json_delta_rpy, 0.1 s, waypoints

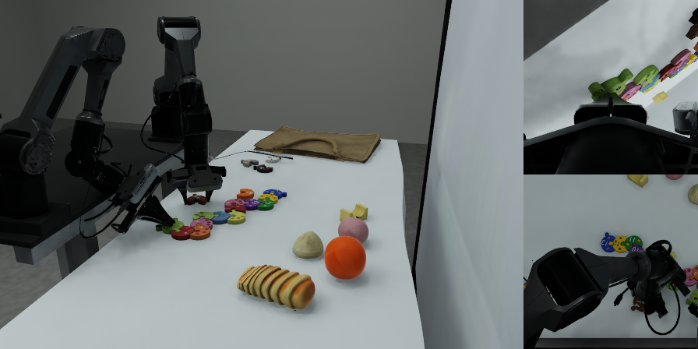R 186 -120 23, 76 22 -61, 21 80 56, 0. L 185 39 15, -14 22 -96, 84 54 0, 49. Camera 627 -930 459, -25 91 -34, 96 27 0

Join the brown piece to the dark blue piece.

{"right": {"position": {"x": -2.5, "y": -1.2, "z": -3.7}, "rotation": {"roll": -0.4, "pitch": 1.6, "yaw": -0.9}}, "left": {"position": {"x": 0.7, "y": 1.9, "z": 15.3}, "rotation": {"roll": -0.2, "pitch": 0.1, "yaw": -0.5}, "grip": 0.07}}
